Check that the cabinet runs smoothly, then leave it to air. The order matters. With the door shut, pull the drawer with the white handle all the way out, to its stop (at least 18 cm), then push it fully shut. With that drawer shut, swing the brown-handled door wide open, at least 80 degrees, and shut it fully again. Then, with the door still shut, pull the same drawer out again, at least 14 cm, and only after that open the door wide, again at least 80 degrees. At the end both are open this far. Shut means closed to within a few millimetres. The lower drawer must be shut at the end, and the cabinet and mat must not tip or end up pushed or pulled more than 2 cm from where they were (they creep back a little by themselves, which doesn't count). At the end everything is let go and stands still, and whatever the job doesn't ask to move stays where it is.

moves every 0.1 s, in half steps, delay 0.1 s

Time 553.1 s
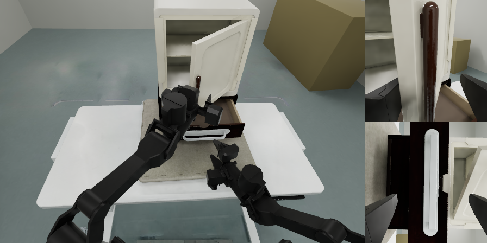C545 R532642363456502590499400501084 L520594382544501590590501455060

L513500487
L515502487
L519500487
L525498484
L525498484500500498500
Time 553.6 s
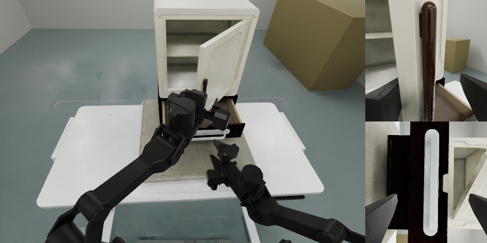C545 R532642363456502590499400501084 L524594378545501590590502455060

L525500484
L525500484
L525498484
L519500489
L519500491
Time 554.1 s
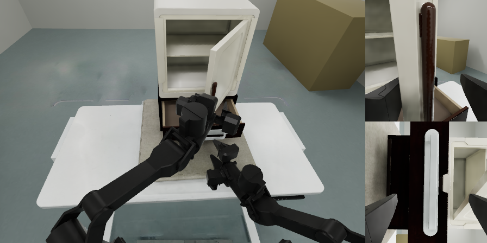C545 R532642363456502590499400501084 L531594374544501590590501456060

L523500490498502500500
L527500488
L527500488
L529500488500502498500
L527498488
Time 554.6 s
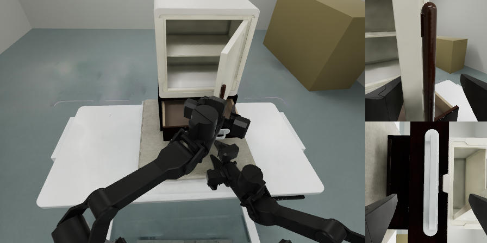C545 R532642363456502590499400501084 L537594371545501589589501455060

L527498488
L521500491500502500500
L519500493500504500500
L524498494500506500500
L529498492
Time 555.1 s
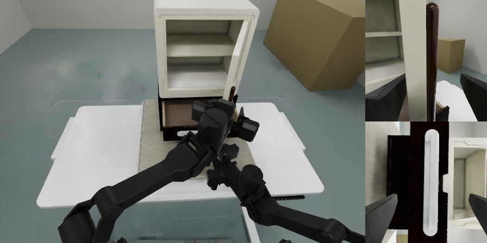C545 R532642363456502590499400501084 L542594369547501588588501453060

L529498490500506500500
L529500488500508500500
L529500490500506500500
L531500492500506500500
L520500493
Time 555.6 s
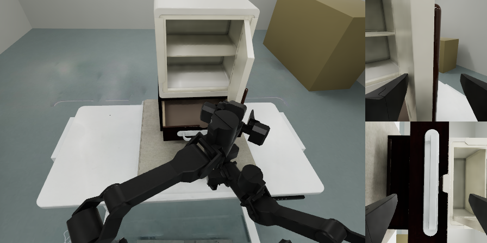C545 R532642363456502590499400501084 L550594366552501586586501448060

L520500495
L526498496500504500500
L530500494500506500500
L530500494
L530498494500504500500
